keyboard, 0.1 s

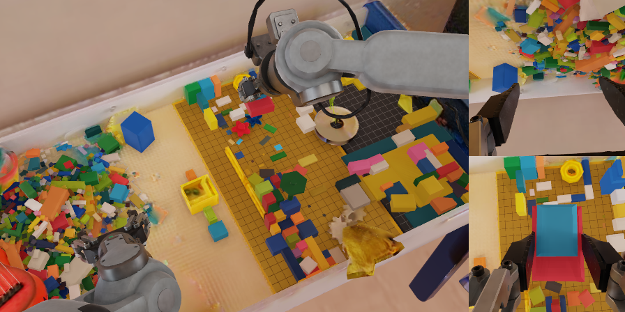R 41 783 658, -18 86 47, 94 0 35, 44. L -213 822 415, -34 64 69, -90 0 -44, 71. Camera 952, 0 83 55, 100 0 0

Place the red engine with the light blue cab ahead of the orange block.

R> a14 f6 s4 q1 x44 L> a1 f2 s1
